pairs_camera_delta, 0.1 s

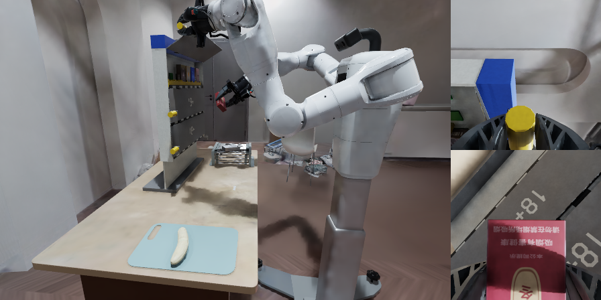R -20 -241 1142, -78 59 21, -52 -43 -73, 55. L -146 -410 770, -77 -17 62, 0 -96 -26, 20. Camera 447, 0 -96 -27

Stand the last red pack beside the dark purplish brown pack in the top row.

R: position x=-23 y=-26 z=-41 rotation rx=+8.4 ry=-5.6 rz=+1.6 grip=-7 | L: position x=+0 y=+0 z=+0 rotation rx=+0.0 ry=+0.0 rz=-0.1 grip=-4
